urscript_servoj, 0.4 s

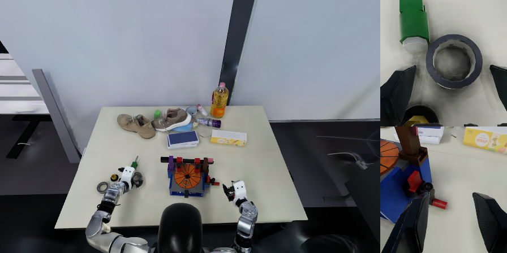R joints -20 -24 -28 -39 3 73 52, 323 -195 125, 84 40 -36, 43 -90 -2, 42. L joints -35 65 -23 15 -61 39 -12, 362 272 23, 70 -17 -69, -22 -97 2, 75. Camera -84 -17 987, 66 2 -75, 7 -100 3
servoj([-0.3496, -0.4123, -0.4920, -0.6766, 0.0484, 1.2820, 0.9083]) # right
rq_move(129) # right
servoj([-0.6065, 1.1339, -0.4052, 0.2556, -1.0611, 0.6795, -0.2080]) # left
rq_move(29) # left

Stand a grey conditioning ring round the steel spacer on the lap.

rq_move(126) # right
servoj([-0.6597, 1.0829, -0.4501, 0.3508, -0.9978, 0.6497, -0.2395]) # left
rq_move(30) # left
